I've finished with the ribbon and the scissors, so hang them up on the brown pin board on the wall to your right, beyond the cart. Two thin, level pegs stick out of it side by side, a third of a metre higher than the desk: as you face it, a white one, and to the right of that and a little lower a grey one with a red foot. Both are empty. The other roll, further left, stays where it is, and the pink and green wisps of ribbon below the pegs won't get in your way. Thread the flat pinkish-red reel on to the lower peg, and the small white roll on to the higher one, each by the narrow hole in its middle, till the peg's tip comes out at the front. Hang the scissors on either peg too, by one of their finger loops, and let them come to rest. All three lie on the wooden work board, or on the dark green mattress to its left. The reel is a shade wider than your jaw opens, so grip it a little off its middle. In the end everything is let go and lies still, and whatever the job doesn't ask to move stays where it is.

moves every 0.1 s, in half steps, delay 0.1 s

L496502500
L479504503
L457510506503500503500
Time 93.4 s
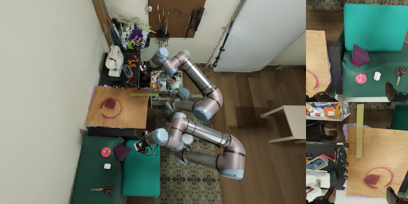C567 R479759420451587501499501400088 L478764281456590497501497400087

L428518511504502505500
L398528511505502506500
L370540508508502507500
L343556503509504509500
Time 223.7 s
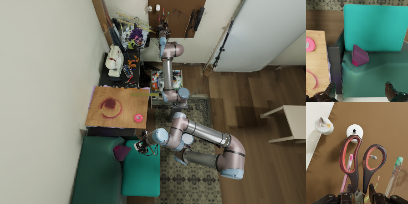C567 R530801634502501600593463498032 L478763280456590497501497400087

R508502503
R505502502
R503500503
hold
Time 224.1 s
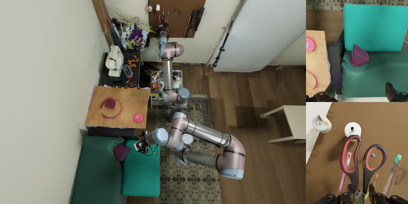C567 R531801635503501600593463498032 L478763280456590497501497400087

hold
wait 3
R499500507
R500500515
R501502522502498499490
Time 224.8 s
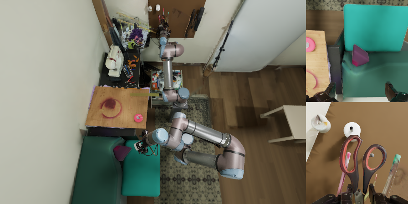C567 R531801635503500600593463497032 L478763280456590497501497400087

R502502528
R501502530
R501502532
R501502532
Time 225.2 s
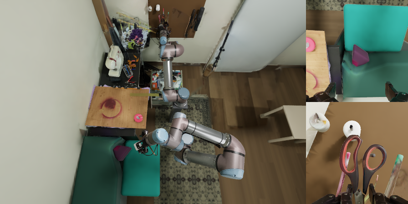C567 R531801638502500600593463498032 L478763280456590497501497400087

R501502532
R501502532502500499490
R501502532
R501502532
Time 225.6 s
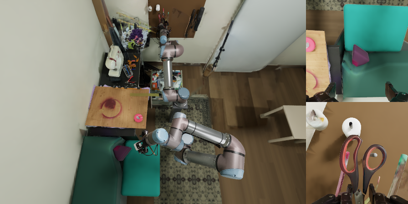C567 R532801642502499600593463498032 L478763280456590497501497400087

R501502532
R501502532
R501502530
R500504529
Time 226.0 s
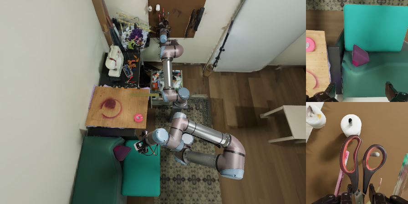C567 R532801646502499600593463497032 L478763280456590497501497400087

R501504526
R499504522
R500502520
R499502518
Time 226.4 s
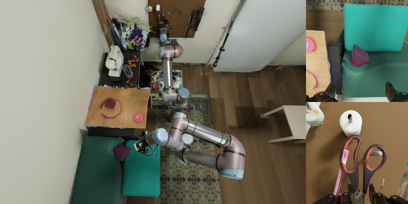C567 R532802649502499600593463497032 L478763280456590497501497400087

R499502518
R500502515
R500502515
R501502513
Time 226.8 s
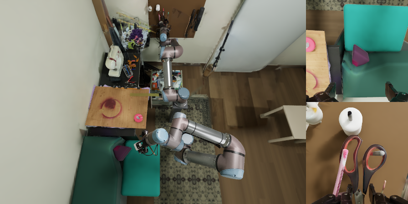C567 R532802651502499600593463497032 L478763280456590497501497400087

R500502511
R500502511
R500502509
R500502509
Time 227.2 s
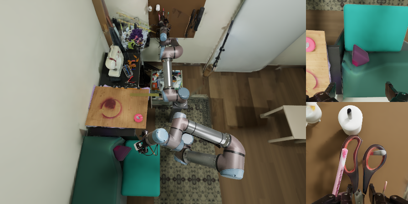C567 R532802652502499600593463497032 L478763280456590497501497400087

R500502509
R500502509
R500502509
R500502509
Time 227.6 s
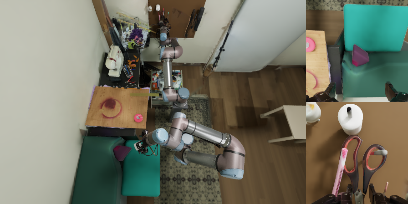C567 R532802654502499600593463497032 L478763280456590497501497400087

R500504509
R500504509
R501504508
R501504506
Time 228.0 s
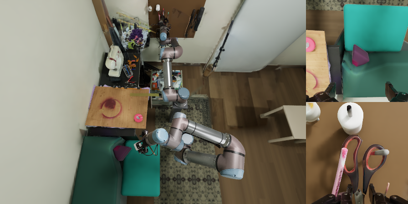C567 R532802655502498600593463497032 L478763280456590497501497400087

R502502504
hold
hold
R500502500499500498529
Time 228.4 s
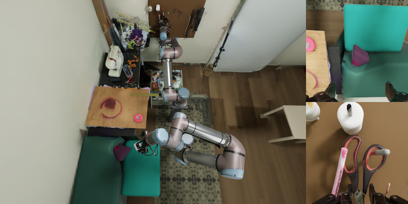C567 R532802655502498600593463497032 L478763280456590497501497400087

R500502500499500498529
R500502500499500498529
R500502500500500500529
R500502500500500500528
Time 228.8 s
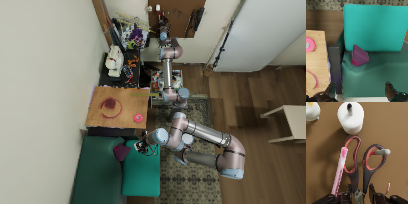C567 R532802655502499600592462497047 L478763280456590497501497400087

R500502500500498500513
R500500500
R499500498
hold
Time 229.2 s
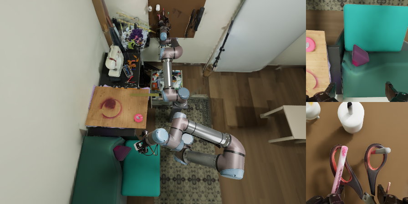C567 R532803655502499600592462498060 L478763280456590497501497400087

hold
R500496500
R500494500
R500494500
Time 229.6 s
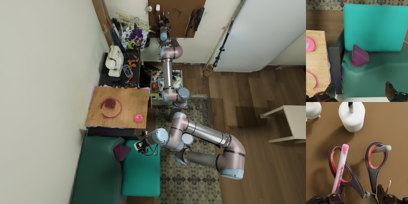C567 R532803655501499600592462498060 L478763280456590497501497400087

R499470470500502500513
R498446437500502500513
R497420401500502500528
R493404374500500500528
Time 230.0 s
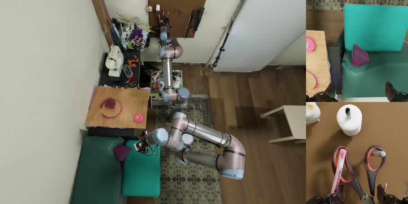C567 R532799651502499600592462498066 L478763280456590497501497400087

R493422393500500500522
R496446423500500500515
R496470453500500500508
R498486477
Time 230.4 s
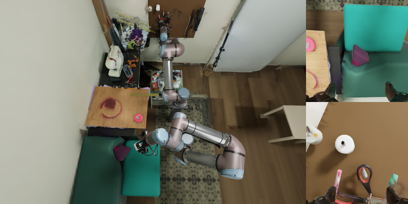C567 R532790639502499600592462498088 L478763280456590497501497400087

R497496488
R498500495
hold
hold
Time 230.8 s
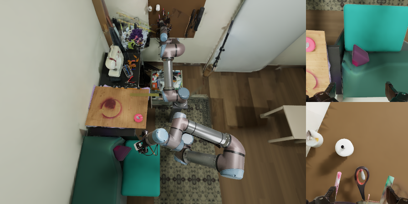C567 R532789637502499600592462498087 L478763280456590497501497400087

hold
hold
hold
hold
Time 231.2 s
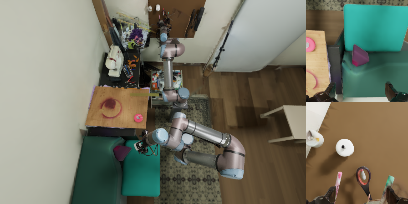C567 R531789637502499600592462498087 L478763280456590497501497400087

hold
hold
R490500498498498501500
R464492483494494501500
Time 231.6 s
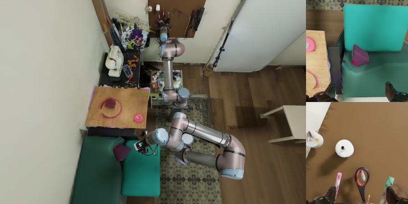C567 R531789637502498600592462498087 L478763280456590497501497400087

R421478461489488500500
R370460425482480499500
R318442385476472500500
R275434338467466500500
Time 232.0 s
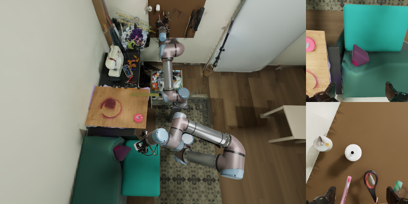C567 R521786632496504600592462505087 L478763280456590497501497400087

R316446359473472499500
R296446316468466497500
R354462356477476497500
R327462302470468496500
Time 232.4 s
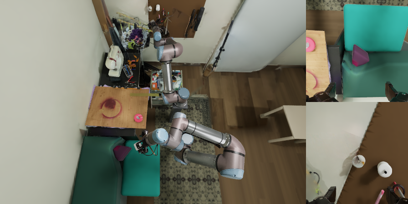C567 R496780614483517597590463522087 L478763280456590497501497400087

R372472343477476497500
R343476275469468494500
R382482321476474495500
R361490247466466493500
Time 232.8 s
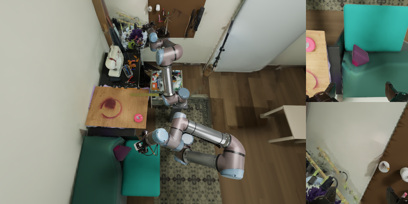C567 R479777592473528592586465536087 L478763280456590497501497400087

R396494299473474494500
R384506223465466491500
R416506281475474494500
R413522206467466491500
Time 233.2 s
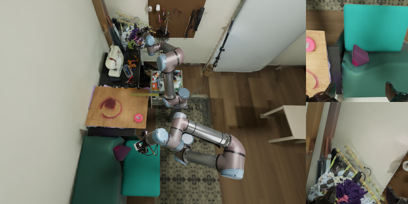C567 R464776564463540584580468551087 L478763280456590497501497400087

R439520268474474492500
R445540198468466488500
R464534264474474492500
R474556200468468488500
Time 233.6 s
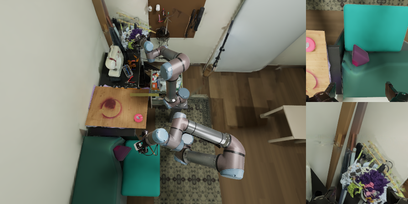C567 R456779533455551573572472564087 L478763280456590497501497400087

R488546269475476489500
R503568211469470485500
R508556279477476488500
R527578229474470486500
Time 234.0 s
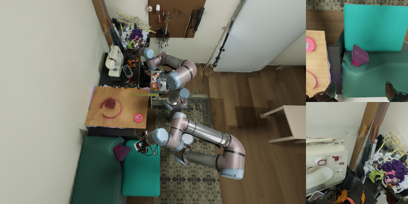C567 R455786502450561561562477575087 L478763280456590497501497400087

R525562293480478489500
R543582255476474485500
R561598237473472484500
R555582286478476486500
